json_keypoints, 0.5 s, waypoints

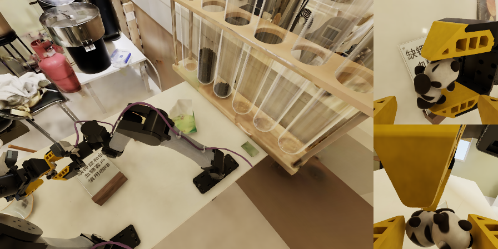R 306 259 140, -19 98 10, 95 16 26, 55. L 291 273 158, 28 -59 -76, -3 -80 60, 70. Camera -123 4 705, 46 -33 -83, -58 -81 0
{"right": {"points": [328.8, 141.4, 128.1, 270.4, 252.7, 130.2, 341.6, 264.6, 149.3]}, "left": {"points": [257.2, 343.7, 248.9, 289.7, 237.6, 184.9, 292.7, 309.0, 130.8]}}

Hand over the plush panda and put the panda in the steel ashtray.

{"right": {"points": [328.8, 141.4, 128.3, 282.3, 254.6, 133.5, 329.7, 262.6, 146.3]}, "left": {"points": [269.2, 328.8, 226.3, 304.7, 223.3, 162.5, 308.6, 295.9, 108.7]}}
